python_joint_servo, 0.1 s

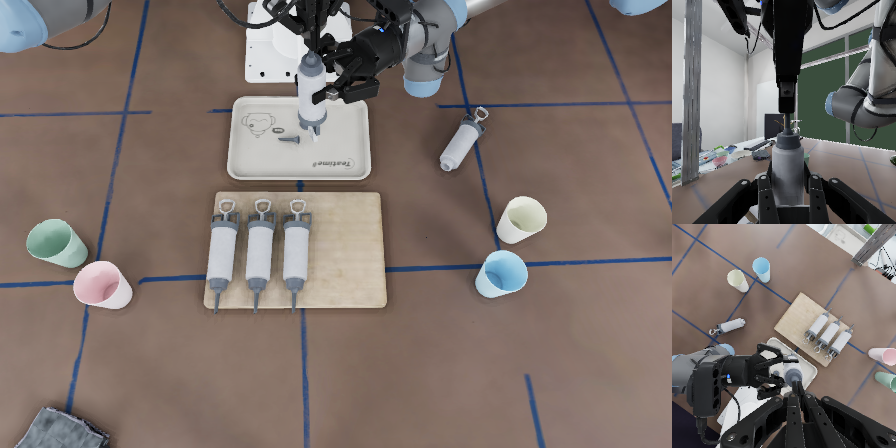R joints 32 -23 106 -133 110 33, 379 24 367, 1 0 -100, 56 -83 0, 5. L joints -13 -117 -86 -199 -63 -8, 379 19 272, 56 -83 1, -83 -56 0, 44. Camera 861 11 809, -41 6 -91, 6 100 4
right.servo_j([0.552, -0.402, 1.851, -2.313, 1.924, 0.572])
right.gripper.move(0.005)
left.servo_j([-0.224, -2.050, -1.495, -3.480, -1.108, -0.144])
left.gripper.move(0.044)

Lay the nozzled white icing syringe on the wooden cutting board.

right.servo_j([0.555, -0.395, 1.844, -2.321, 1.932, 0.558])
right.gripper.move(0.045)
left.gripper.move(0.003)
